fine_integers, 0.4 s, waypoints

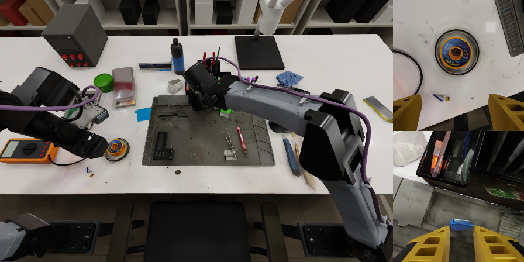R 464 -4 30, 57 18 -80, 29 -96 -1, 20. L 239 303 117, 15 -6 -99, -42 -91 -1, 63. Camera 61 -3 542, 46 2 -89, 1 -100 -1
46440,-430,2999,-28596,-4191,-9543,2000,23928,30331,11685,30319,-6623,2463,6269

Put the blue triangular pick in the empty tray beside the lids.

47206,-408,3304,-28401,-4165,-9938,1558,23920,30329,11679,30316,-6624,2462,6260
